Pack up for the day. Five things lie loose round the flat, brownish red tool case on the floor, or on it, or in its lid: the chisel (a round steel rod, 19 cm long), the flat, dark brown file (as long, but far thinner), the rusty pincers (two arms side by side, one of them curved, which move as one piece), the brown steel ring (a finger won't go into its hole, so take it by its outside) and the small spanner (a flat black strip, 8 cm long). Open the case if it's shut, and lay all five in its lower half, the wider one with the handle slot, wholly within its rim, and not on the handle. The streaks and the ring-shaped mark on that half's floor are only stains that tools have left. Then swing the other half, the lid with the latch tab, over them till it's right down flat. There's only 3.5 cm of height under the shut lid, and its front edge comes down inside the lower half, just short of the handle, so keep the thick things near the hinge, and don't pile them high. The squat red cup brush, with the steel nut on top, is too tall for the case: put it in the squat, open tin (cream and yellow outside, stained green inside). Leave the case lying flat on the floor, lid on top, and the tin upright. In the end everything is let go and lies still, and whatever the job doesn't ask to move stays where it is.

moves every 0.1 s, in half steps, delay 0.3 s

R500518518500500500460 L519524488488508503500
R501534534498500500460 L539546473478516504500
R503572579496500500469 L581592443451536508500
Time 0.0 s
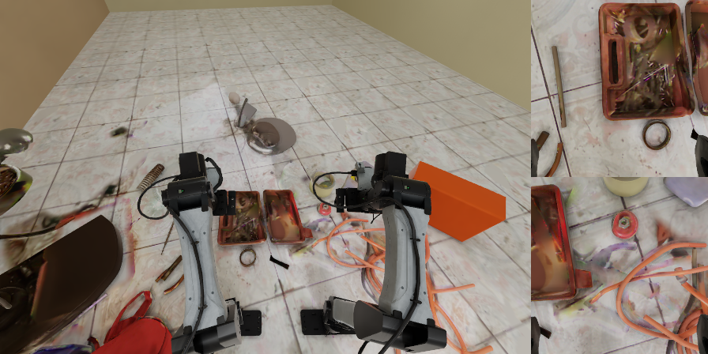C551 R571638336500589546600501499098 L466639332500589546600498503098

R506598617494498497489 L608620419433548512500
R507616645496498498494 L604636415432548514500
R510616658498500496500 L581640423438538515500
R509610641505502494500 L540640451461518513500
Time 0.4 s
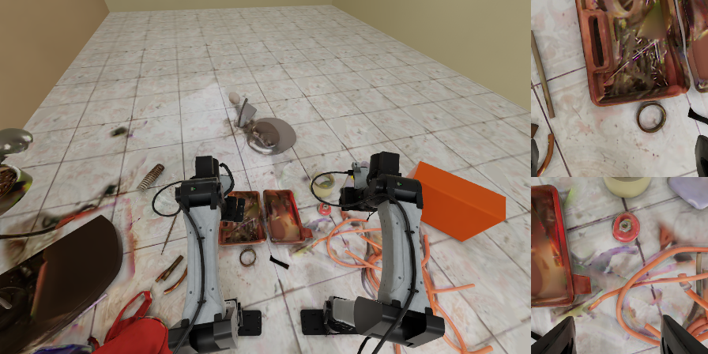C551 R571648345498590543600502501048 L478651326505596527599499485098

R507606621507502495500 L516634479481506508500
R505600581509502495500 L504630504
R503600553508502497500 L502626520510498501500
R501580528506502497500 L505596529514498499500
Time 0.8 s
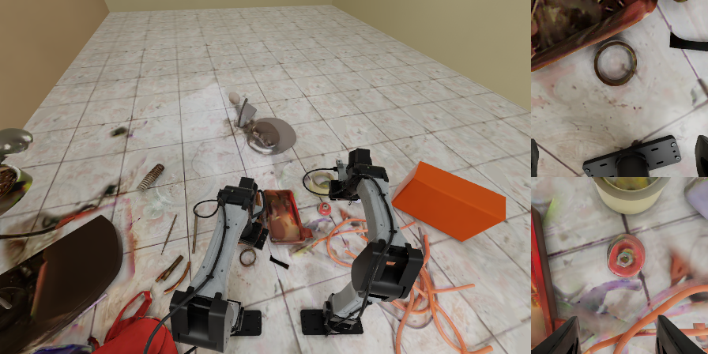C551 R573669366499592538600501502048 L489675314501600495594497467098

R500558524506502499500 L505570531516498499500
R500528522508502499500 L507534533514498499500
R499514516 L504516522510498499500
R497508508 L503506514
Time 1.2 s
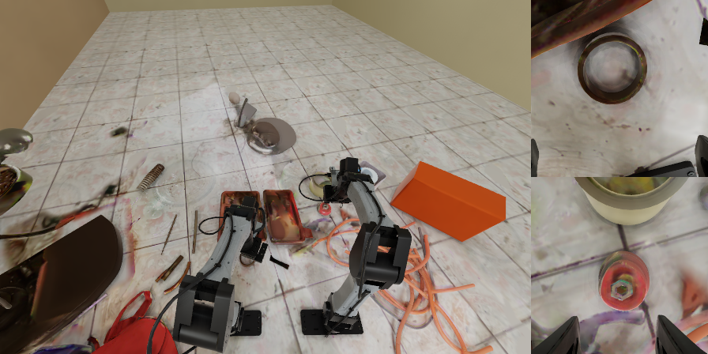C551 R573683371500592539600500501048 L488693314501600495595498467098

R496508504 L502504504
R496510500
R496510498 L498504496
R498508496 L500502496
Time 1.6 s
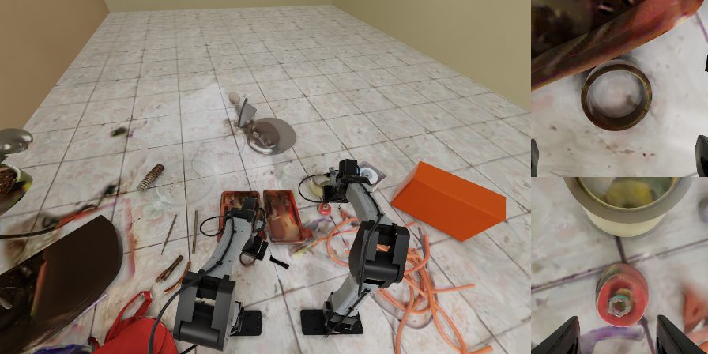C551 R574684373500590543600499501048 L489694317501600499595499467098

R498506496
R500504498
hold
hold
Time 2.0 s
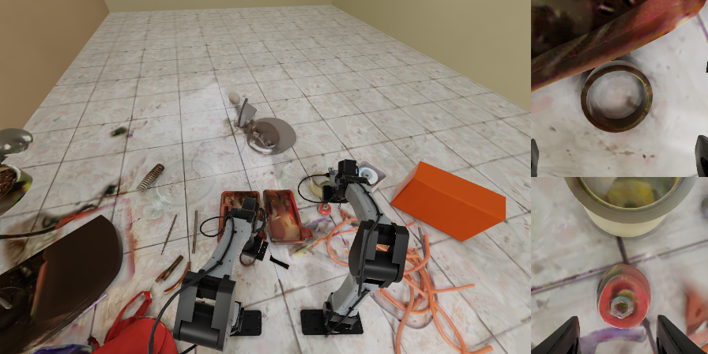C551 R573685373500591542600500501048 L489695316501600499595499468098

hold
hold
hold
R501514506502494498500 L501516510504500500500
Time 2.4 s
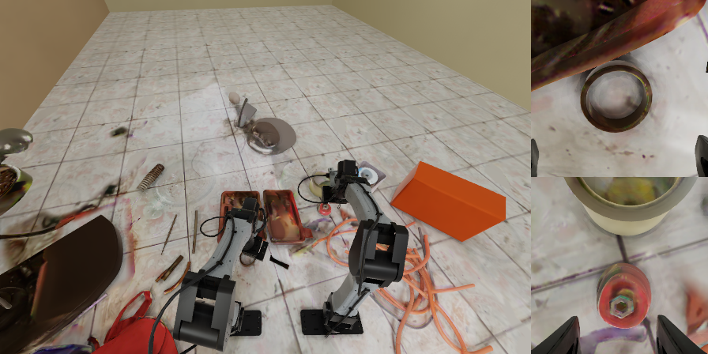C551 R573685373500591542600500500048 L489695316501600499595499468098

R503528512504490498500 L502534522508500499500
R503554512504486498500 L502558524508500499500
R505572510504482498500 L502572524508500499500
R503566508504486498500 L500568518506500499500
R501552508504488500500 L501554514504500500500
R503526510506492501500 L501534514
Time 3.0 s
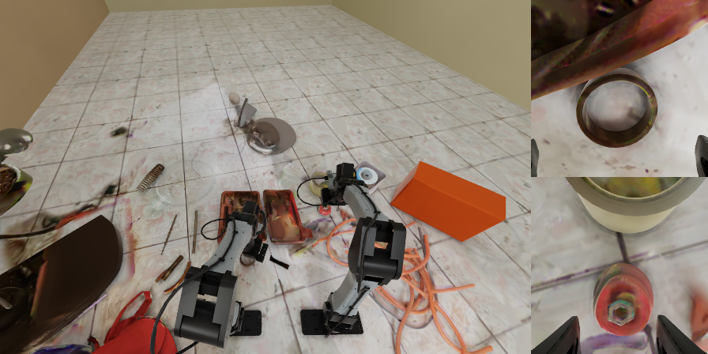C551 R573693372500592540600498504048 L489703316501600499595499468098

R501514508506494503500 L499522510502500500500
R501506506504496502500 L499512506
R502504504 L499506506
R502502504 L500504504
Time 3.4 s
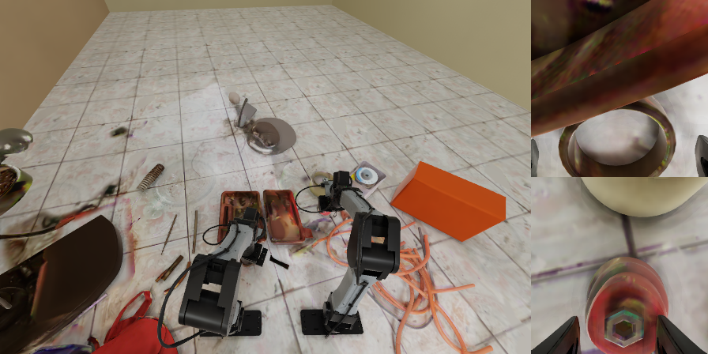C551 R573701372499592539600498508048 L489710316500600499595499468098

R502502504 L500504504
L500504504
L500504502
L500502504
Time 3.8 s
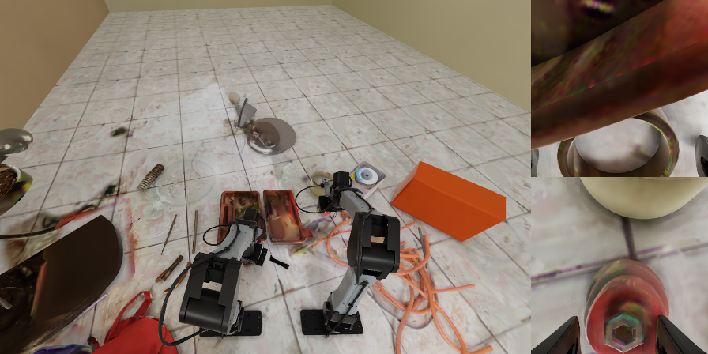C551 R573701372499592540600498508048 L489711317500600499595499468098

L500502504
L500502504
L500500504
L502500504
L502500504
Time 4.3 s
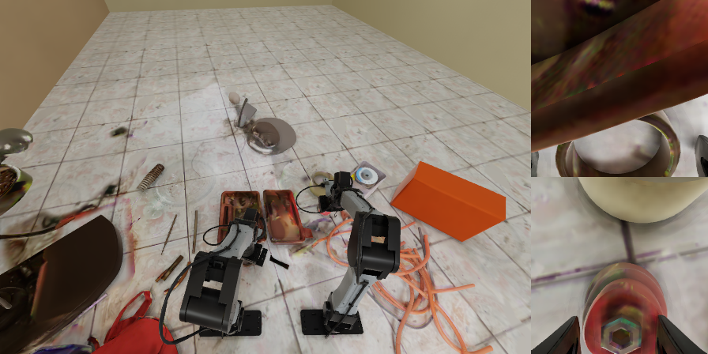C551 R573701373498591541600498509048 L489711316500600498595499468098

L502500504
R498502498500500500460 L500500504502502498460
R498502498500500500460 L502500504502502498460
R496502496498500502472 L500500500500502500460
R503504494498500500477 L501500494498502500460
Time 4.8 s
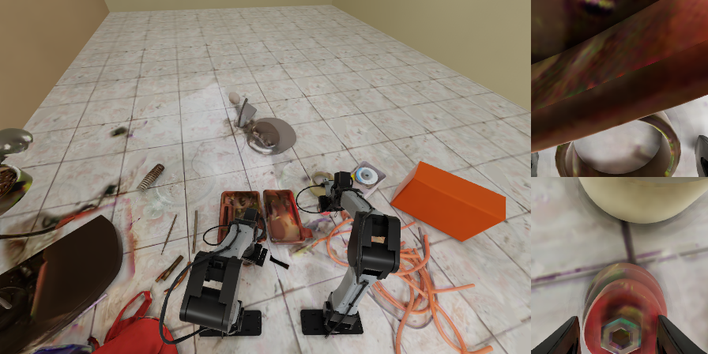C551 R574701373498591541600498509028 L489711317501600499595499468079

R503504494498500500477 L499500494498500500460
R501504494498500500477 L499500494498500500460
R499486494 L499484494
R499470494 L501468494
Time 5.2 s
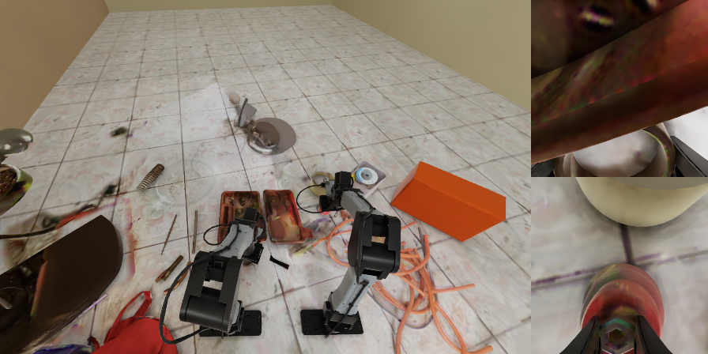C551 R573701373497591541600499509023 L489711318501600500595499467063

R499426494 L501426494
R500382496 L500386500
R503346508 L499374516
R506318523512500497490 L494386518500504500490
R505336553516502495490 L486428547494510501490
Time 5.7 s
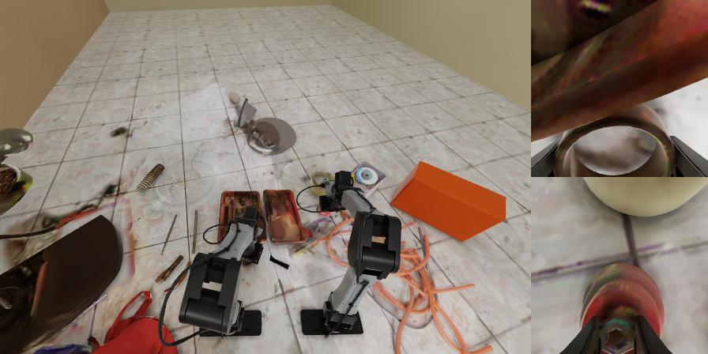C551 R573699370496594535600501509023 L489704318501600499594499467063

R503364577514504497490 L477458580490516503490
R504416609508508497490 L473480618492520503490
R502462631502510498490 L474486636496524502490
R499482618500510498490 L475480644502528500490
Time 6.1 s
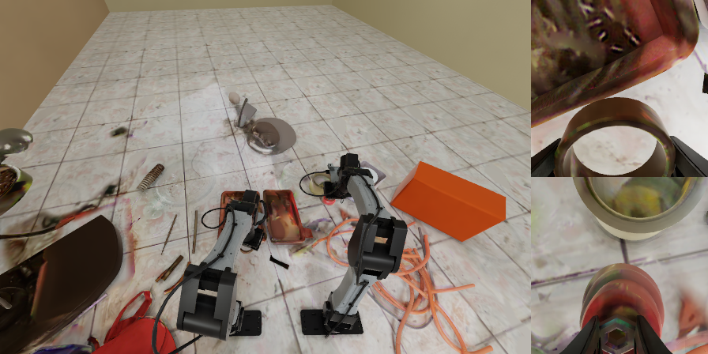C551 R574676379497592540600500509023 L488691327501600502593500464063

R501476599502512498490 L475478646502528500490
R502466568508510497490 L476480634500528502490
R503464553514510497490 L477484622498526502490
R502488526512508497490 L478490590496522502490
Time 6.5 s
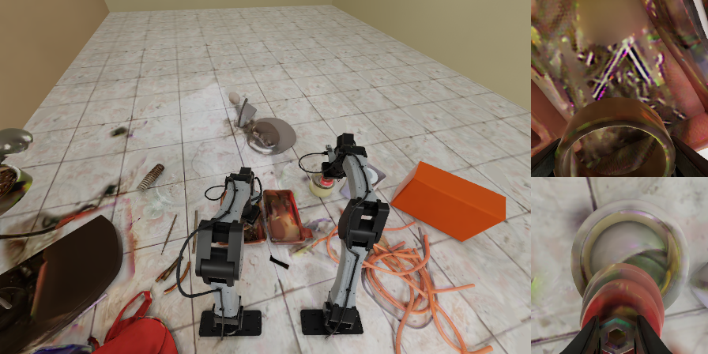C551 R574678400497593538600501507023 L485691353501600502588500453063

R502506524514506495490 L480492566494518501490
R502516520514504495490 L485514537496512502490
R502496520520504496490 L488536523500508500490
R501458528529504495490 L492550503
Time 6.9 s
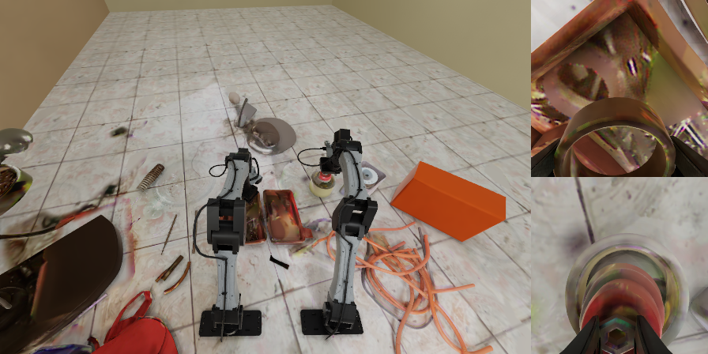C551 R574684404497594535600501505023 L483691374501600504582502443063

R500470526524504496490 L492558503500500500490
R500478524520504496490 L493548505500498500490
R498486518514502497490 L493538509
R499488514510502497490 L493528505500498500490
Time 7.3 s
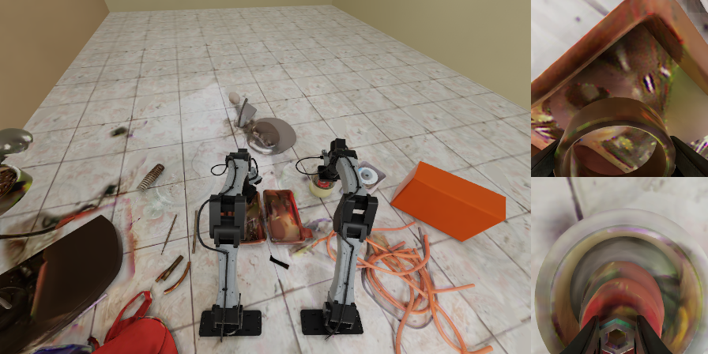C551 R575691403498594535600500504023 L482698375500600501580501440063

R499492512508502499490 L494522499
R499492512508502499490 L494512499
R499492514508502499490 L494506499
R499492514508502499490 L494502501
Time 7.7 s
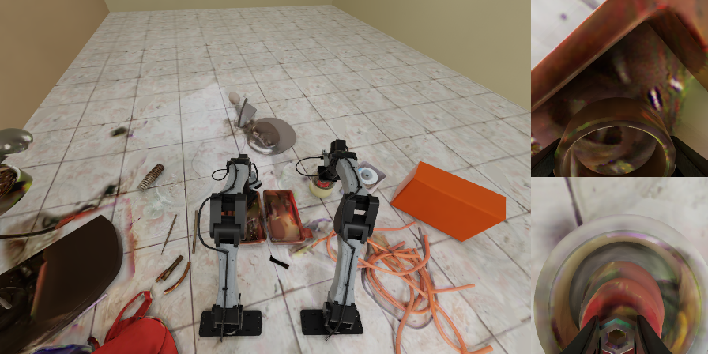C551 R575691404499593537600500504023 L482703375500600501580501440063

R499492512508502499490 L494500501
R499492512508502499490 L494500501
R499492514508502499490 L494500499
R499492514506502499490 L494500499
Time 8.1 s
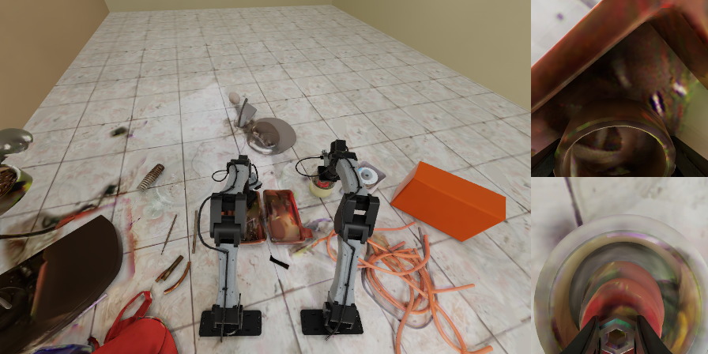C551 R575691404499593538600500504023 L482704375500600501580501440063

R499492512506502499490
R499492512506502499490
R499492510506502499490
R499492508
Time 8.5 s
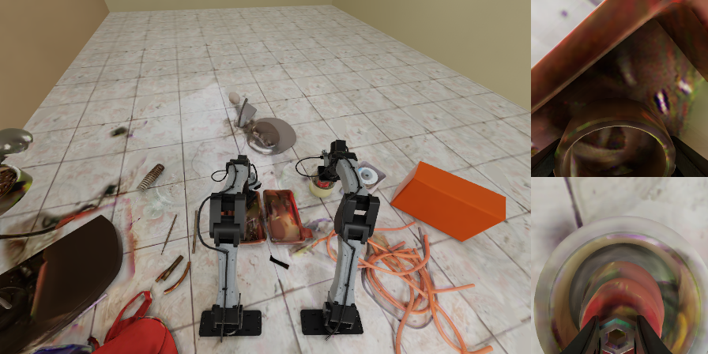C551 R575691404499592538600500504023 L481704375500600501580501441063

R500492504
R500492502
R500492502
R498492500
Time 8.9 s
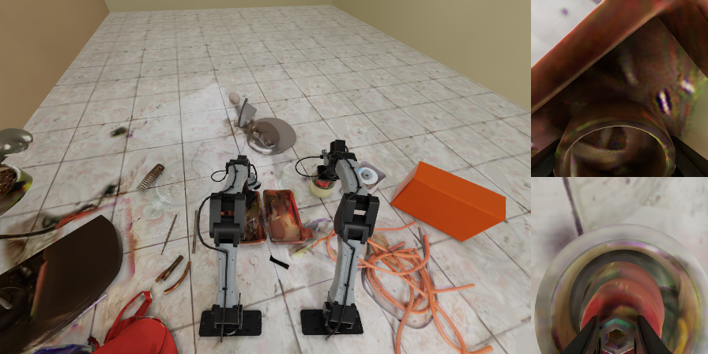C551 R575691405499592540600499503023 L481704375500600501580501441063

R498492500
R500494500
R500494500
R500494500
R500494500
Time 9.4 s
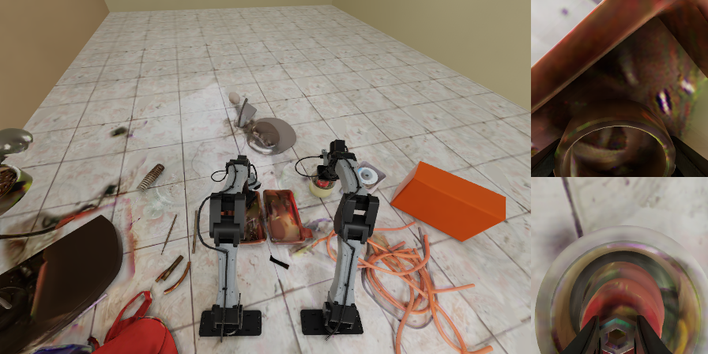C551 R575691405500591540600499503023 L481704375500600501580501441063

R500494500
R500494500
R500494500
R500494500500500500516 L500500500500500500514
R500494500500500500516 L500500500500500500510
R500494500500500500514 L500500500500500500509
R500494500
R497478494 L500486498
R493462487498496500500 L500470498
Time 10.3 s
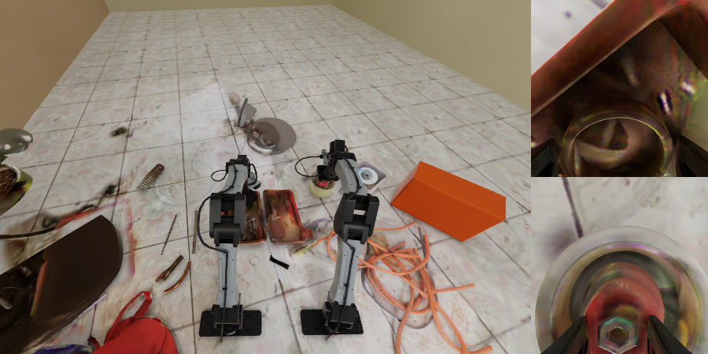C551 R575691405500591540600499503037 L481704375500600501580501441073

R472446453494486495500 L490436495498498500500
R453434423493476493500 L481412486
R430450383487462491500 L441420469496488500500
R420470362483454488500 L406440447494480499500
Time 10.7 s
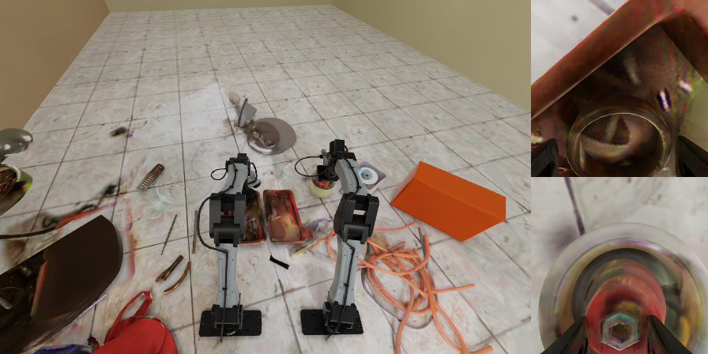C551 R574689404499592539600499504037 L481700377500600503580502441073

R419496354479450488500 L372464430492472499500
R421510354479450486500 L358470429496470500500
R422512357479448486500 L357476433500470500500
R424508357479448486500 L361482437502472500500
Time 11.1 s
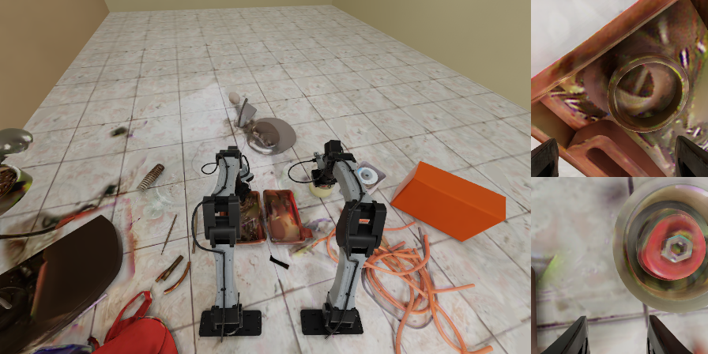C551 R560681384496594534597496524037 L468691373500600501586501450073

R426504359479450486500 L363484442504474500500
R429506353479450486500 L362484444504474500500
R429510349477450484500 L362482444504474502500
R431510347475452484500 L364482448504474502500
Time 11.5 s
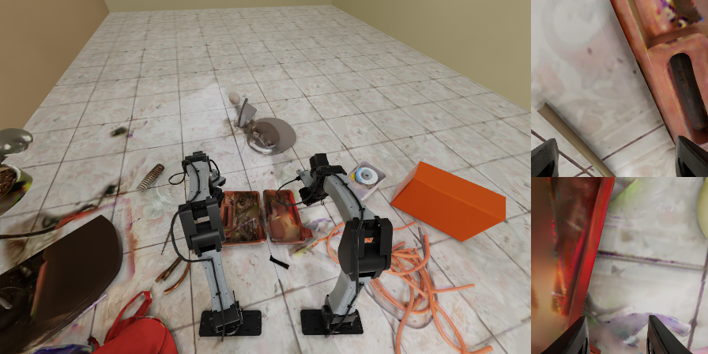C551 R545682363493597524587494549037 L443691363500600498595499468073

R433520347473452484500 L371484456504478502500
R438530346474454482500 L381496457500480500500
R445560353474458482500 L419516465496486496500
R452578365476462482500 L450526473494492495500
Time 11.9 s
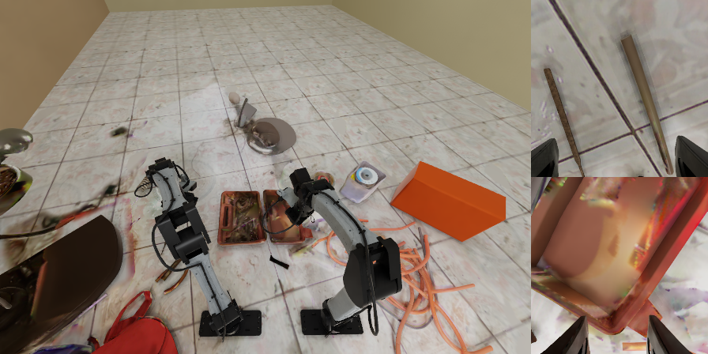C551 R530681341492598516570494571037 L418687355498600502599502486073

R471574401481476484500 L485520485496498496500
R481558438489486489500 L498512496
R494530473497496494500 L504504500
R503518490 L508504503
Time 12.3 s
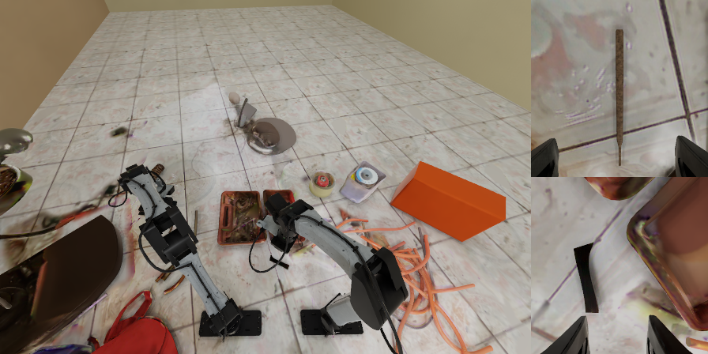C551 R519692318498600502549499587037 L405690349499600501600501496073

R509512495 L508504501
R511510493497502494500 L510504503
R513510491495502493500 L508504501
R515510489495502493500 L506504501
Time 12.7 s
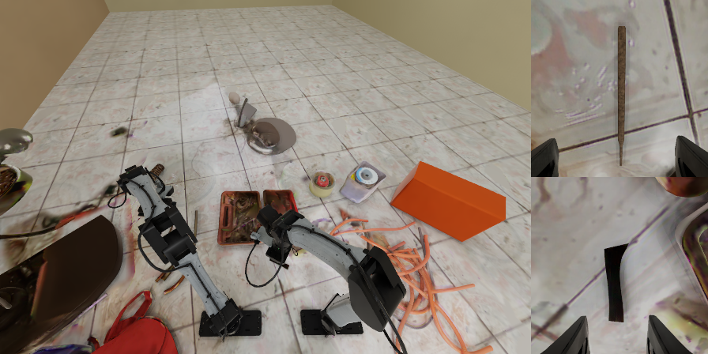C551 R516694316498600502547499588037 L405690349499600501600501495073

R513510489495500493500 L504504498
R511508491494500495500 L504504498
R509504495 L504504498
R507504495 L504502500
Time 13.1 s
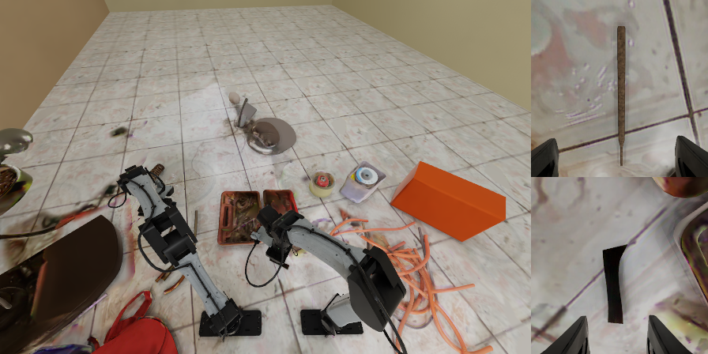C551 R517695315498600502548499588037 L405690349499600501600501495073

R504504496
R502502498
R502502498
hold
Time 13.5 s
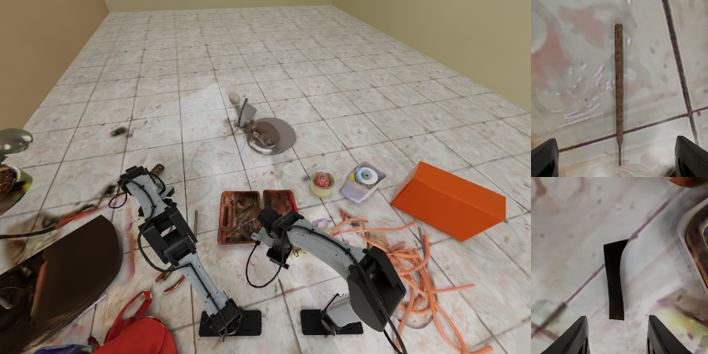C551 R518695314500600501548499588037 L405690349499600500600501494073

hold
hold
R493516507504500502500
R489534515508498505500
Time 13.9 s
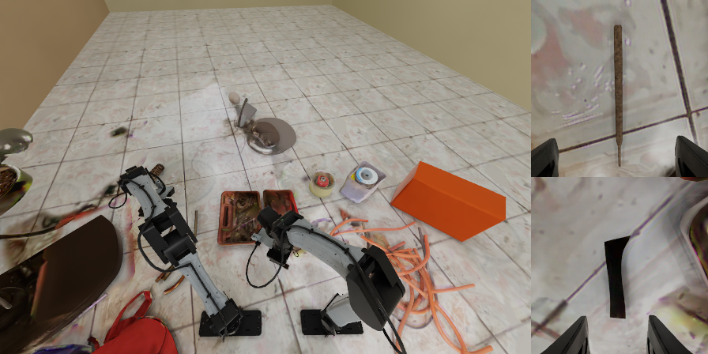C551 R518696314500600500548500588037 L405690349500600500600500494073

R491558515508498505500
R491572515508498505500
R491564513506498505500
R491552515506498505500
R491532515506498505500
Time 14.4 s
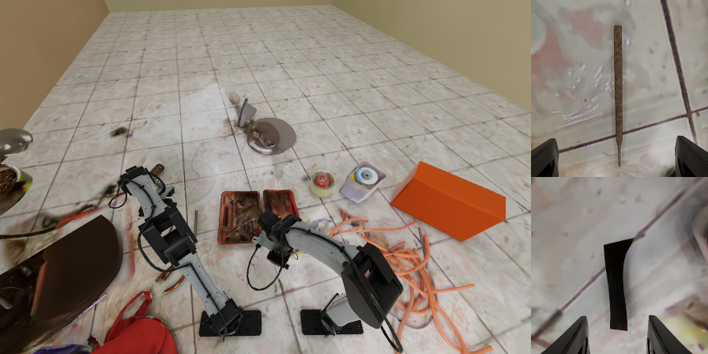C551 R519704313501600499547500588037 L405690349500600500600500494073

R493522511506498505500
R493510509
R493504509
R493504509
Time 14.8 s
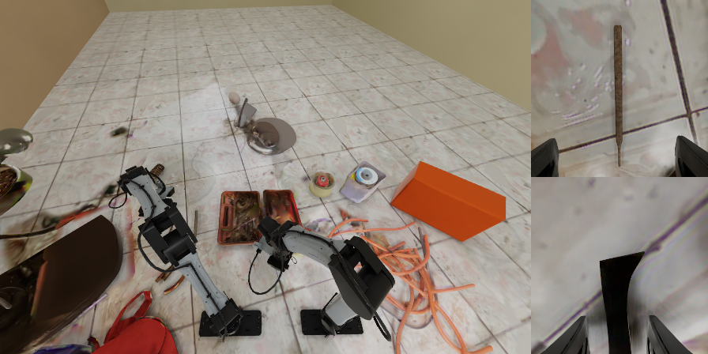C551 R519711313502600498547501588037 L405690349500600500600500494073

R493504509
R493504509
R493504509
R493504509
R493504509
R493504509
R493504509
R493504509
R493504509
R493504509
R493504509504500502462 L492514501504500502461
R493504509504500502462 L484530503505500507461
R495504506502500502484 L485558491506500505480
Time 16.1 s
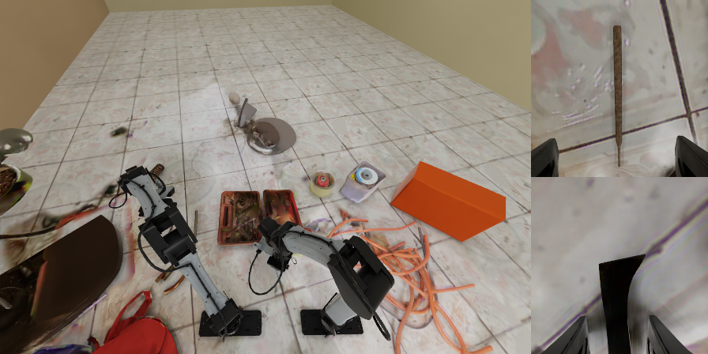C551 R519711313502600498547501588037 L406690349500600500600500494073

R495504506502500502487 L483570482505500507500
R495504506502500502487 L483562484507502507500
R498504504502500502487 L477546490509500509500
R498488504 L474528498511500511500
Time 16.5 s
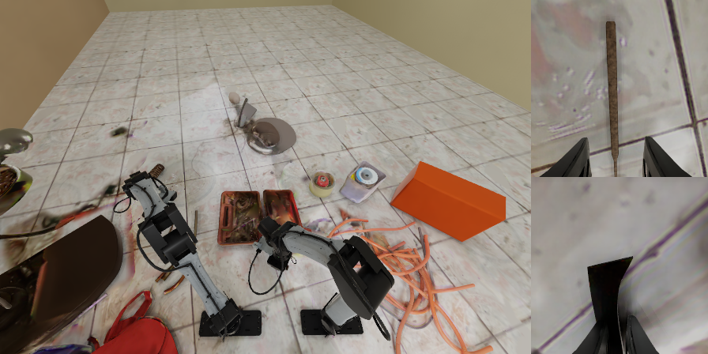C551 R519711313502600499547500588013 L408701347503600497600497494034

R498472504 L478522498509500509500
R493430509502504500490 L484512499505500507500
R484386519502510502490 L486508497504498504500
R456358546504532502490 L488508495
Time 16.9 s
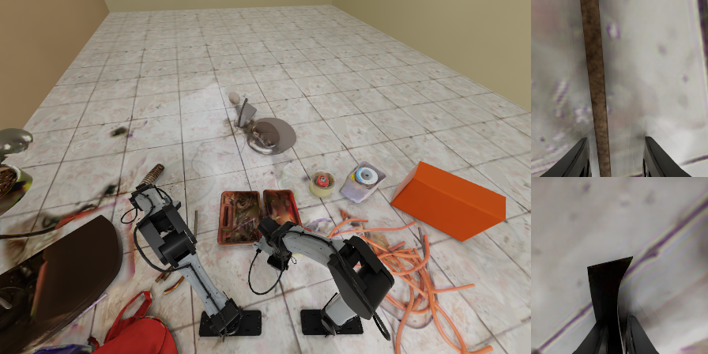C551 R519711313502600499547500588013 L408711344502600497600497493034

R438354563502554502490 L489506493
R425390574494574497490 L488506495
R423434575487588493490 L488506495
R426468568485592493490 L488506495
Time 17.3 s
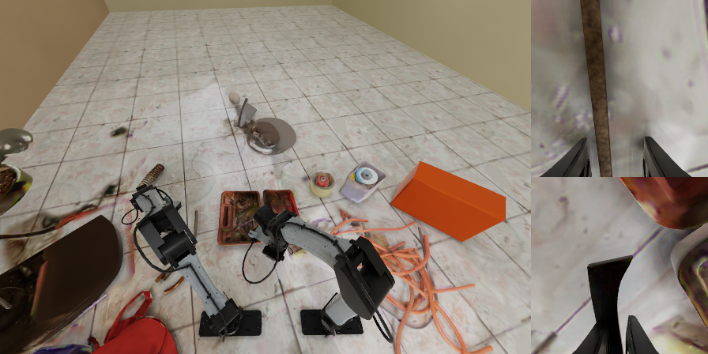C551 R510693323497600505555498583013 L407711345502600498600498493034

R426478566489592493490 L488506495
R437476549490580495490 L488506495
R448474538492568497490 L488506495
R468492517494550499490 L490506495
